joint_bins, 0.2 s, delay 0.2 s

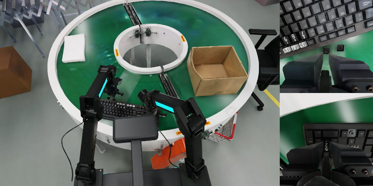R joints 32 111 73 -49 2 46, 303 -74 37, 3 0 -100, 26 97 1, 14. L joints -11 147 134 -77 0 21, 480 157 40, 0 1 -100, 54 84 1, 9. Camera -143 -8 961, 57 -1 -82, -6 -100 -3

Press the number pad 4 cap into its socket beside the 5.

128 129 128 130 128 128 27 128 127 122 133 128 128 26
